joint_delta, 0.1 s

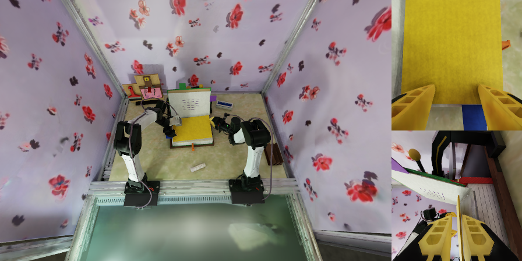R joints 10 118 38 69 -43 79, 415 -121 99, 60 79 -13, -3 -14 -99, 15. L joints -15 110 77 -45 33 68, 354 118 84, 2 -56 -83, -100 -7 2, 71. Camera -167 -2 963, 50 -1 -86, -2 -100 0

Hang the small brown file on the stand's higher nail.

R452480497458429451500 L503512491521474493501
